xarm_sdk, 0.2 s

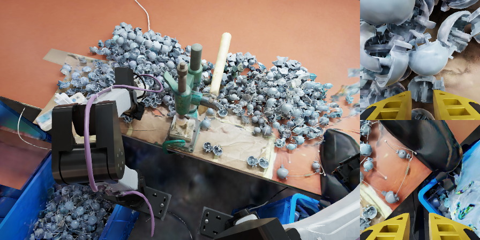R 180 -358 208, 29 -29 -91, -71 -71 0, 13. L 286 295 36, 33 21 -92, -3 -97 -23, 16. Camera -35 1 702, 44 14 -88, 31 -95 0
right.set_servo_cartesian([179.9, -357.9, 207.6, -180.0, -24.0, -45.0])
right.set_gripper_position(121)
left.set_servo_cartesian([285.6, 295.0, 36.0, -165.9, -18.6, -6.2])
left.set_gripper_position(148)

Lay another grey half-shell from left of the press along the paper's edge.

right.set_servo_cartesian([179.9, -357.8, 207.6, -180.0, -23.9, -44.9])
right.set_gripper_position(117)
left.set_servo_cartesian([282.6, 293.9, 31.2, -166.6, -17.7, -5.9])
left.set_gripper_position(147)
